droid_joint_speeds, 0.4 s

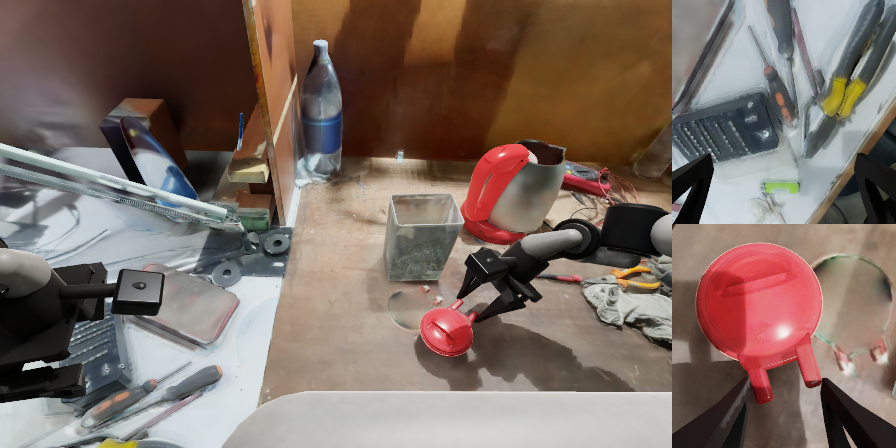R joints -49 70 -73 -102 9 -15 -57, 362 -175 49, -22 53 -82, 92 38 0, 45. L joints -106 111 -115 -134 -6 30 -68, 226 349 181, -1 5 -100, -97 -26 0, 89. Torso joints 640. Base. Camera 66 61 557, 70 0 -72, 0 -100 0

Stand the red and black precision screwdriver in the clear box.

[-0.15, 0.10, -0.04, -0.14, 0.00, 0.14, -0.04, 1.00, 0.00, 0.00, 0.00, 0.00, 0.00, 0.00, 0.00, 0.00, 0.000, 0.000, 0.000, 0.000]
